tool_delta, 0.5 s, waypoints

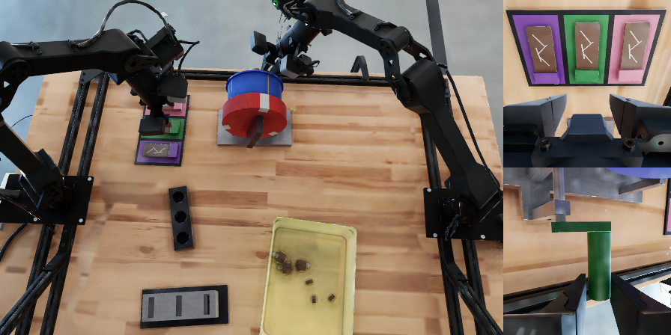R 28 798 578, -56 81 -17, -83 -56 2, 16. L -211 785 450, 17 99 -1, 5 0 100, 51. Camera 863, -1 93 37, 100 1 0

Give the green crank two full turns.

R505491470500500500499 L499500499499500500501
